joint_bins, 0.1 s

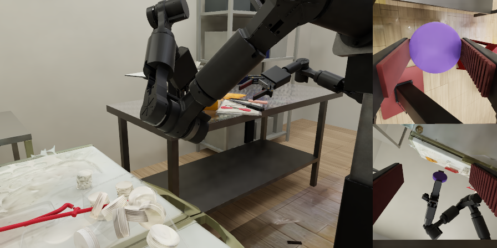R joints -76 98 123 -94 75 95 79, 487 -33 158, 10 95 -30, -92 -3 -39, 74. L joints 56 71 -93 -106 -62 98 -51, 462 256 157, 16 -59 -79, -4 -81 59, 54. Camera -324 926 394, 75 -59 -29, -62 -79 -1

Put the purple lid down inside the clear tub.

128 127 127 128 129 127 129 224 124 119 130 131 124 140 123 40
